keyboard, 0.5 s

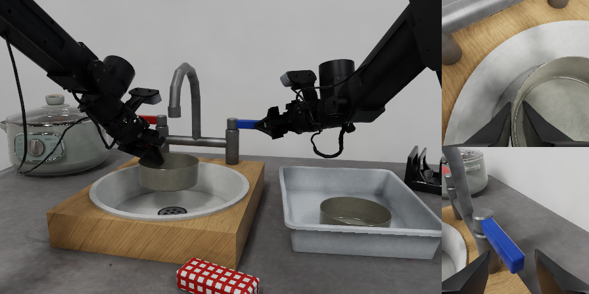R 94 157 771, -67 27 69, 71 0 70, 40. L -131 220 721, 46 75 47, 71 0 -70, 9. Camera 311, 0 26 97, 100 0 0

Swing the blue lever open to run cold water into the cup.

R> a22 f1 s14 e3 l1 L> x9
